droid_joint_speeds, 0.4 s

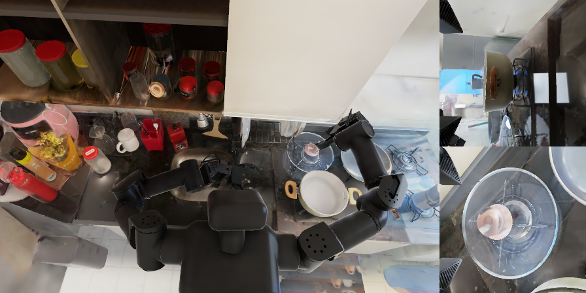R joints -85 -63 76 -75 157 -47 -69, 554 -444 221, 25 29 -92, -78 63 -1, 93. L joints -48 39 -65 -122 -134 -31 26, 311 -153 216, -8 -94 -34, 100 -8 -1, 103. Camera -107 37 1271, 49 1 -87, 5 -100 2

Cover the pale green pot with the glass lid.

[0.19, 0.12, -0.01, 0.21, -0.08, 0.16, 0.18, 0.15, 0.00, 0.00, 0.00, 0.00, 0.00, 0.00, 0.00, 0.00]
